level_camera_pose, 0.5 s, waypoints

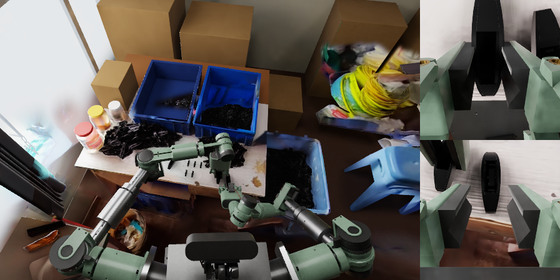R 110 1136 499, -1 71 71, 100 -1 2, 30. L 63 1158 569, 0 100 0, 99 0 -15, 18. Camera 1188, 1 83 56, 100 -1 0
R528784375499571571600499502030 L516789392500600500599500485018

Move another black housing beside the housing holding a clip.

R528784375499571571600499502032 L516792392500600499599500485032
